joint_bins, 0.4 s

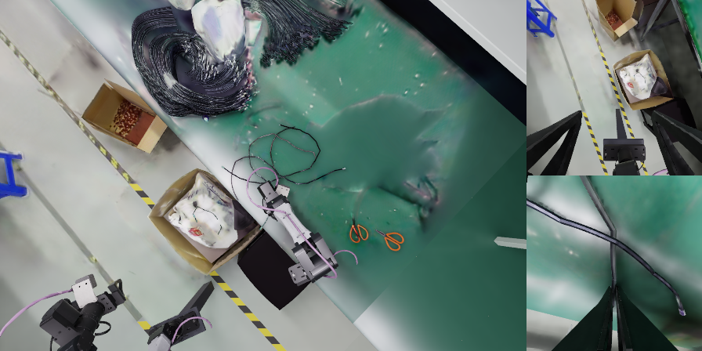R joints 9 104 56 -42 0 52, 288 -266 13, 0 0 -100, -69 -72 0, 4. L joints 13 74 90 -80 6 12, 267 354 300, 45 -1 -89, 0 -100 1, 90. Camera 283 -208 1235, 12 -5 -99, -40 -92 0

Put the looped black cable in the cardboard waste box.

160 90 108 113 128 155 0 128 128 128 128 128 128 255
